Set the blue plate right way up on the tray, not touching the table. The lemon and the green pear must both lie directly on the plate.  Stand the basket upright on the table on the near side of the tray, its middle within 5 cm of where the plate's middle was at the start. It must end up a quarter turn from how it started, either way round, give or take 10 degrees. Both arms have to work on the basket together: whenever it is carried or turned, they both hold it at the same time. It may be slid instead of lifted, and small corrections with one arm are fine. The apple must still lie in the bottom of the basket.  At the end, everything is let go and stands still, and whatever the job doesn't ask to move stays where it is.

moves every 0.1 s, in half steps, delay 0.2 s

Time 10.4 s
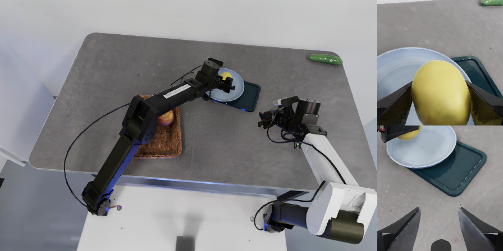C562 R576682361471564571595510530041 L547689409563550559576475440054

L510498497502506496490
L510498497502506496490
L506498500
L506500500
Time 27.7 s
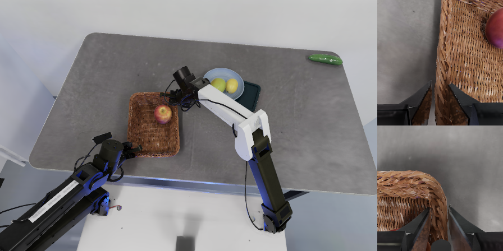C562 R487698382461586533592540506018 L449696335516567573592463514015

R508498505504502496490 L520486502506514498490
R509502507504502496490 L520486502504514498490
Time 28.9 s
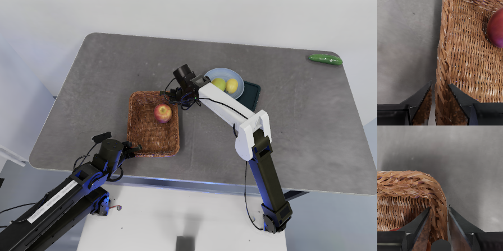C562 R487697382461586533592540505017 L448696335516567573592463514015

R509500509505502494490 L522484504506512498490
R509498511505502494490 L522484504506512498490
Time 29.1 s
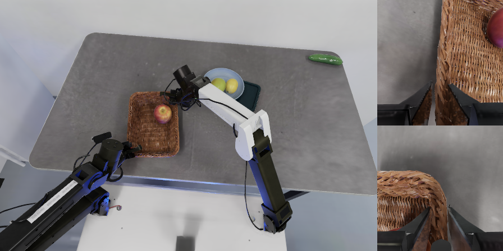C562 R487697382461586532591540505017 L448696335516567572592463514015

R509498509505502494490 L520484504506512498490
R507500509506502496490 L520484504506514498490
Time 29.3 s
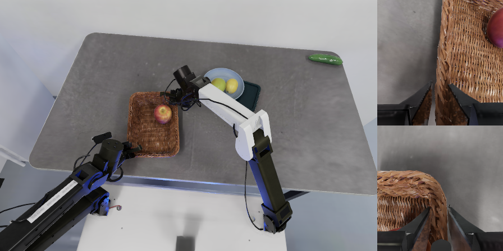C562 R487697382461586532592540506017 L448696335516567572592463514015

R507502509506502496490 L520486504506514498490
R507502509505502494490 L520486502506514498490
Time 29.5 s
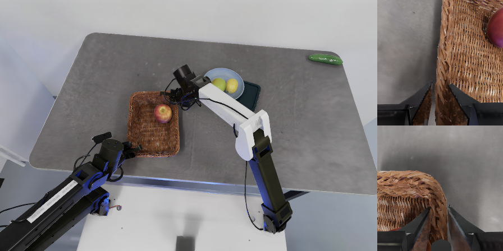C562 R487697382461586532592540506017 L449696335516567573592463514015

R509502507505502494490 L522486502504514498490
R509502509505502494490 L522486504504514498490
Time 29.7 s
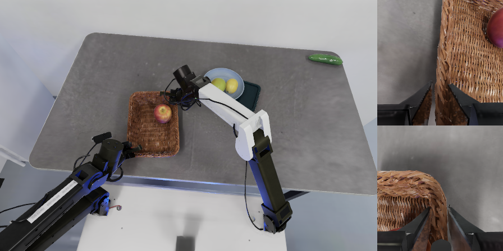C562 R487697382460586533591540506017 L448696335516567573592463514015

R509502509505502494490 L522486504504514498490
R509502509505502494490 L522484504506514498490
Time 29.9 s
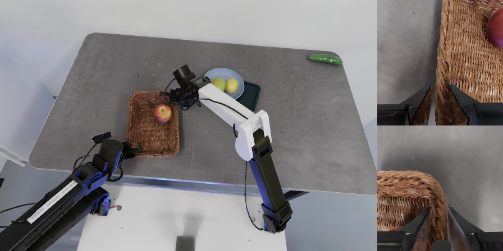C562 R487697382461586533592540506017 L448696335516567573592463514015

R509502509505502494490 L522484502506512498490
R526500500505508494490 L527484506506520498490
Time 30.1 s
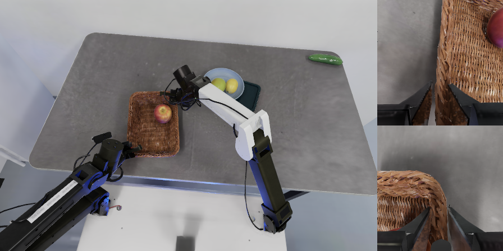C562 R487697382461586532592540506017 L448696335516567573592463514015

R546502492505516494490 L533486507506528498490
R573500482504528496490 L545484514506540498490
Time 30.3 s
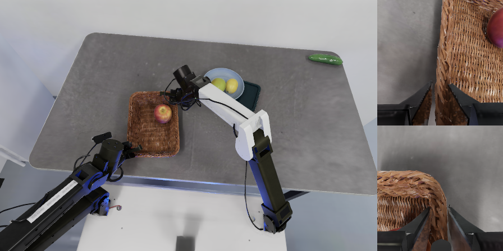C562 R487697381461586533592540505017 L449696335516567572592463514015

R590496474504536496490 L552482520508546497490
R609494465504544496490 L562480525508554497490
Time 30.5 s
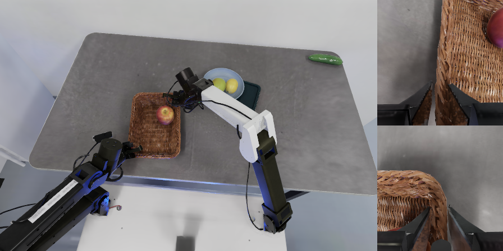C562 R492698379463586535592539500017 L450696335521568571592463509015

R619492460506550498490 L569478530510560497490
R623492456506554498490 L577478536510562497490
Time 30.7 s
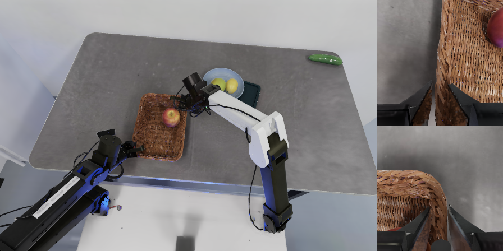C562 R500698375468587538592538490017 L454696336530568567592462498015

R622492452506554498490 L583480537512564497490
R624492450506556498490 L592480541512564497490
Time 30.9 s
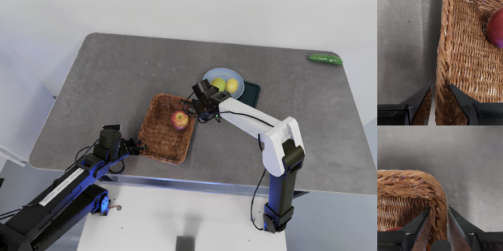C562 R511698370475587542590537476017 L459696339540569561591461484015

R624492448504558498490 L596480540512566495490
R624492444504560498490 L604480544510568495490
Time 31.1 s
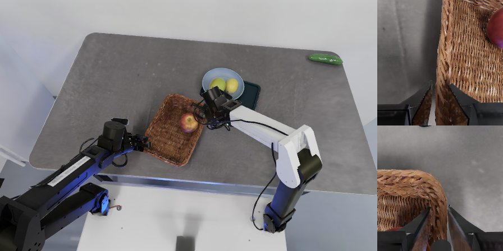C562 R522698364483587546585537462017 L466696342550569553587461469015

R623494440504562498490 L612482545509570493490
R623496434502564498490 L624486544507572493490
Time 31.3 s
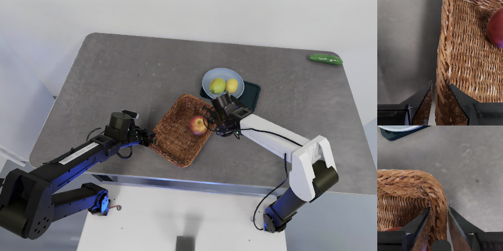C562 R533697359491587549577537448017 L474696346558568544580461455015

R621498430502564498490 L628488542505572494490
R613498430500564498490 L632490539503572492490
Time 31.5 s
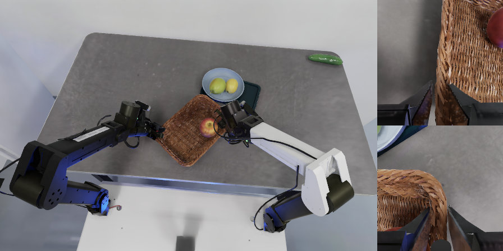C562 R543697353500586551566538435017 L483696352565568533570461440015

R605500433500562498490 L631492535503570492490
R593502436498562498490 L629494531501568492490
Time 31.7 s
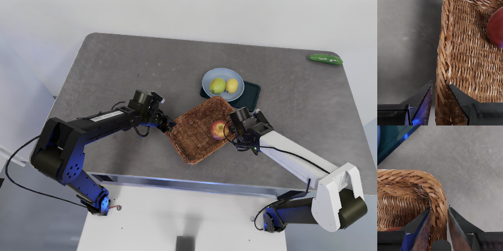C562 R551696348508586550556538426017 L492695356570568523561462430015

R585502437498560498490 L627494530499568492490
R568510446498552498490 L608504517499560492490
